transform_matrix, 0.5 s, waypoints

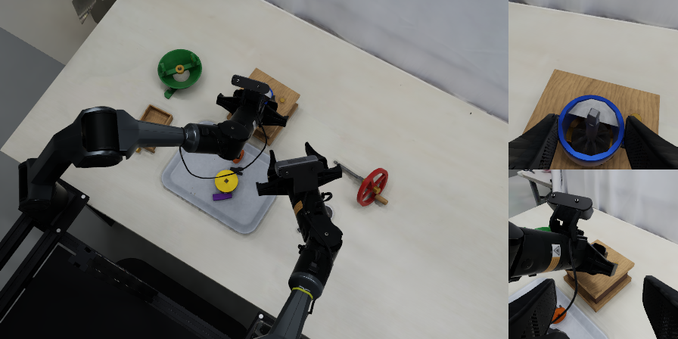R 322 -133 264, 64 65 -41, 71 -70 0, 65. L 451 18 122, 76 17 -63, 21 -98 0, 51. Camera -31 -272 1307, 26 17 -95, 54 -84 0
right matrix: 0.289 0.711 0.641 0.322 0.288 -0.703 0.650 -0.133 0.913 -0.004 -0.408 0.264; gripper: 0.065
left matrix: 0.616 0.214 0.758 0.451 0.133 -0.977 0.167 0.018 0.776 -0.002 -0.630 0.122; gripper: 0.051

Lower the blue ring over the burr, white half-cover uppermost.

right matrix: 0.291 0.711 0.641 0.323 0.286 -0.703 0.651 -0.133 0.913 -0.006 -0.408 0.264
left matrix: 0.618 0.223 0.754 0.451 0.138 -0.975 0.175 0.018 0.774 -0.004 -0.634 0.114; gripper: 0.040
